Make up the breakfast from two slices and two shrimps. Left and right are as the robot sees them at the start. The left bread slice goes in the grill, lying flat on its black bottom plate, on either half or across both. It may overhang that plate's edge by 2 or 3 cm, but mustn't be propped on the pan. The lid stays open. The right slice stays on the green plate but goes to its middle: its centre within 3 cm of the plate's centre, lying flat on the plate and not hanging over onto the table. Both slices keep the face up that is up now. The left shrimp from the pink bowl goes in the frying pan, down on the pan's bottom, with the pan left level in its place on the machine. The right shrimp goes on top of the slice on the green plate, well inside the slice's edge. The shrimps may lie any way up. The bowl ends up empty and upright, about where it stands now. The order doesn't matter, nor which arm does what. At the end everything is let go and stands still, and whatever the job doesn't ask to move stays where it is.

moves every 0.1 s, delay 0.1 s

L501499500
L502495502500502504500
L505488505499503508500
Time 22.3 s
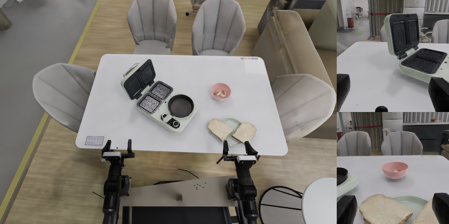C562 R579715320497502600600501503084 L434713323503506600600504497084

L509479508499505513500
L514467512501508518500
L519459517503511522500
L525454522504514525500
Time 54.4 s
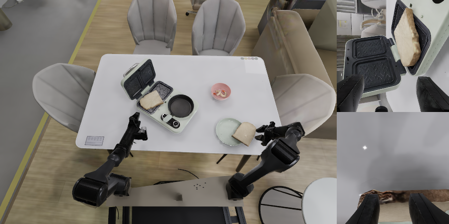C562 R623747342465591524447502415031 L455717357523532592494595468054

R496498497498499503500 L500516502495500502500
R496499497498499503500 L500516502495501502500
R496499497498499503500 L501517502495501502500
R496499497498499503500 L501517502495501502500
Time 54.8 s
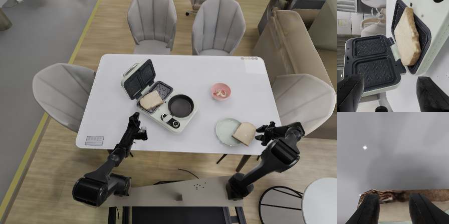C562 R623747342465591524447502415031 L455717357523532592494595468054

R496499497498499503500 L500516502495501502500
R496499497498499503500 L500516503495500502500
R496499497498499503500 L500517502495500502500
R496499497498499503500 L500517502495500502500
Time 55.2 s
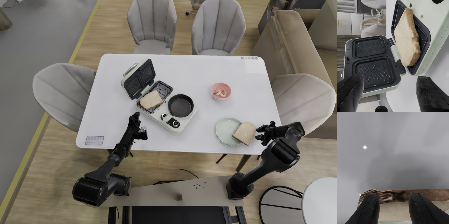C562 R623747342465591524447502415031 L455717357523532592494595468054

R496499497498499503500 L500516502495501502500
R496499497498498503500 L501516502495501502500
R496499497498498503500 L501517502495501502500
R496499497498498503500 L500516502495501502500
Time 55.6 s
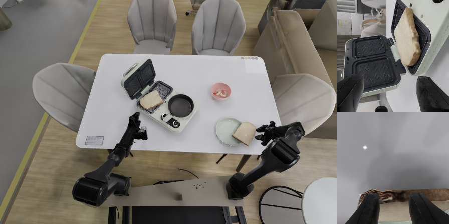C562 R623747342465591524447502415031 L455717357523532592494595468054

R496499497498498503500 L500516503495500502500
R499501495498500503500 L500517502495500502500
R501502493498501503500 L500517502495500502500
R503504492498502503500 L500516502495501502500
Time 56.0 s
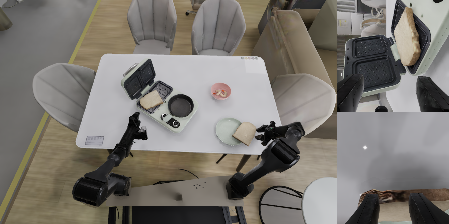C562 R623747342465591524447502415031 L455717357523532592494595468054

R501506492497502504500 L501516502495501502500
R499509493497501505500 L501517502495501502500
R497510494496500505500 L500516502495501502500
R496509495497500505500 L500516503495500502500
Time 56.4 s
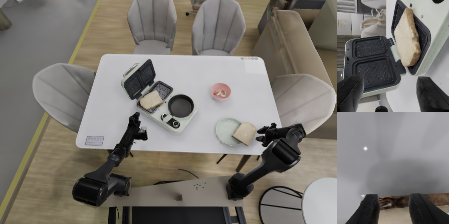C562 R624748341464590523445500417031 L455717357523532592494595468054

R496506496497499504500 L500517502495500502500
R497503496498499503500 L500517502495500502500
R497502497498499503500 L500516502495501502500
R497501497 L501516502495501502500
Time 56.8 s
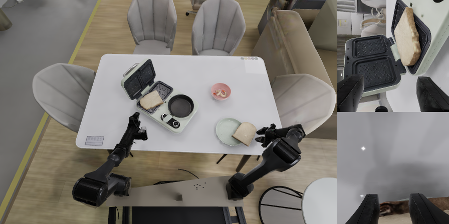C562 R624750340463590522444498417031 L455717357523532592494595468054

R497501497 L501517502495501502500
R497501497 L500517502495501502500
R497501497 L500516503495500502500
R497501497 L500516502495500502500
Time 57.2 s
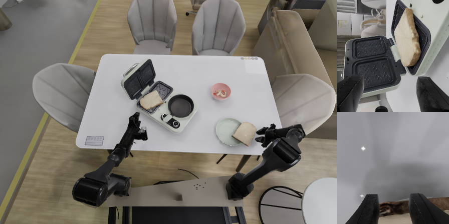C562 R624750340463590522444498417031 L456717357523532592494595468054

R497501497 L500516502495500502500
R497500497 L500517503495501502500
R497499497 L501517502495501502500
R497498497 L501516502495501502500
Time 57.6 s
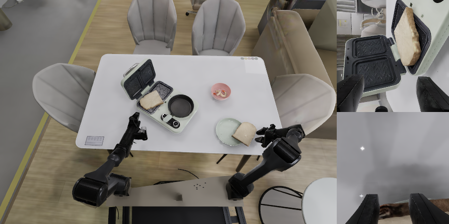C562 R624750340462590522444497417031 L455717357523532592494595468054

R497498497 L500516502495500502500
R497498497 L500517503495500502500
R494499505501497499500 L500516503495500502500
R491500512504495496500 L500516502495501502500
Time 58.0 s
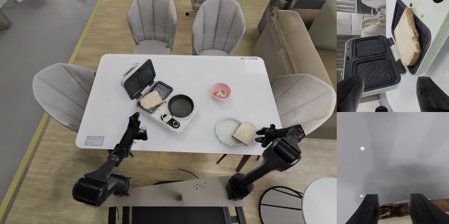C562 R624750340462590522444497417031 L455717357523532592494595468054

R482501513503496496500 L501516502495501502500
R477501513503497495500 L500517502495501502500
R478501513504500495500 L501516502495501502500
R481502514505502494500 L500516502495500502500
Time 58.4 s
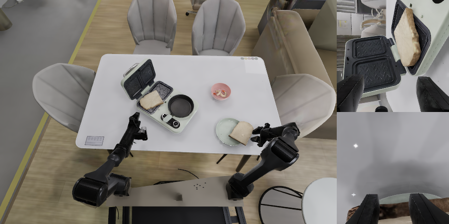C562 R616750341459589518450494413031 L455717357523532592494595468054

R483504516505504493500 L500517502495500502500
R486506518506505492500 L500516503495500502500
R490508520506506490500 L500516503495501502500
R494510523508506489500 L500517502495501502500
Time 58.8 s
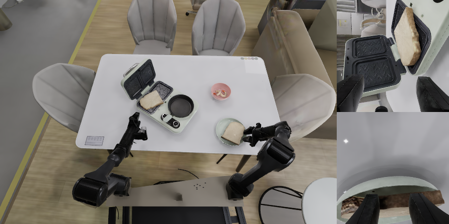C562 R603750340453587514453489412031 L455717357523532592494595468054

R499513525509507487500 L501516502495501502500
R502516525509507487500 L500516502495500502500
R510514525509508487500 L500517502495500502500
R516512524509508487500 L499516503495500502500
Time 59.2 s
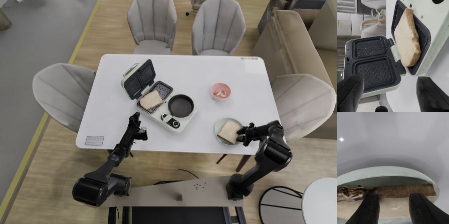C562 R595751341453587513454488412031 L455717357523532592494595468054

R526496527513502482500 L500516502495500502500
R533481530518497477500 L500516502495501502500
R536468534522492474500 L500517502495501502500
R537462536523489473500 L500517502495501502500
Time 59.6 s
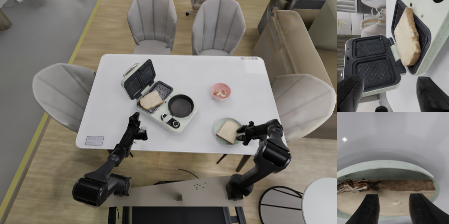C562 R596747342457589515457494410031 L455717357523532592494595468054

R530462542524488473540 L501516502495500502500
R524463548524488473540 L500516502495500502500
R514466558525488473526 L499516503495500502500
R507467566527488474507 L500516502495501502500
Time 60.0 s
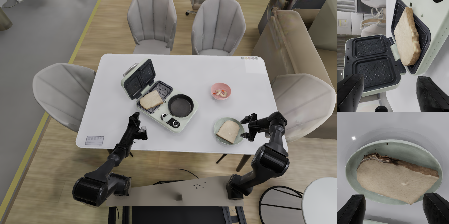C562 R598735346468593519476511404066 L455717357523532592494595468054

R502470569527489476500 L500517502495501502500
R502471571528491478500 L501517502495501502500
R503473569528494480500 L500516502495500502500
R502474572528494481500 L500516502495500502500
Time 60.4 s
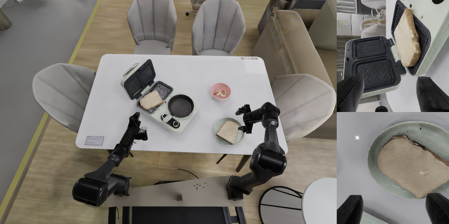C562 R592728355477595522498522402069 L456717357523532592493595468054

R500473575529494482500 L499516503495500502500
R501473573529494483500 L500516503495500502500
R499472575531493484500 L500516502495501502500
R497470577532491483500 L500516502495501502500
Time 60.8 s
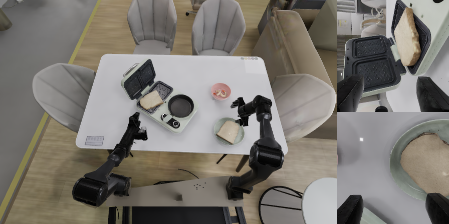C562 R587725365483595526514528405069 L455717357523532592494595468054

R501473569530494486500 L500517502495501502500
R504473562529496488500 L500517502495500502500
R501471567530493487500 L500516503495500502500
R496468577533489485500 L500516503495500502500
